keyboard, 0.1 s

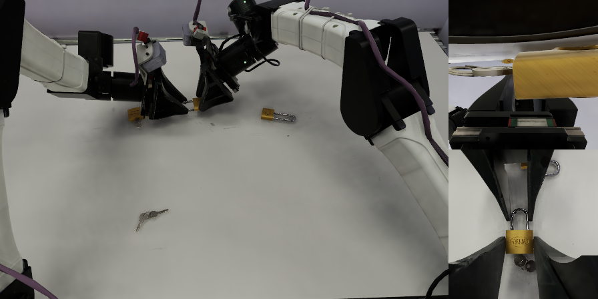R -61 496 566, -83 53 -16, -17 2 98, 36. L -103 500 557, 94 27 19, -18 -6 98, 27. Camera 535, -2 76 65, 100 2 0

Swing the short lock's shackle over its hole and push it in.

R> a1 f1 s1 x24 L> d3 f1 w1 x27
